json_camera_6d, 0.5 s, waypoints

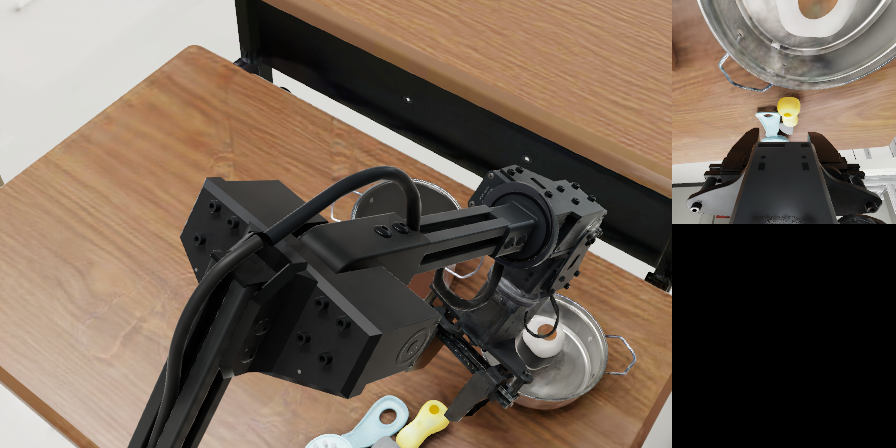R 78 116 619, -46 77 44, 60 64 -49, 41. Camera 613, 0 -62 -78
{"arm": {"position": [0.078, 0.116, 0.619], "rotation": [0.655, -0.036, 0.755, 0.598, 0.636, -0.488], "gripper": 0.041}}

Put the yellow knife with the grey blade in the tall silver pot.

{"arm": {"position": [0.077, 0.142, 0.644], "rotation": [0.650, -0.020, 0.760, 0.594, 0.638, -0.491], "gripper": 0.040}}
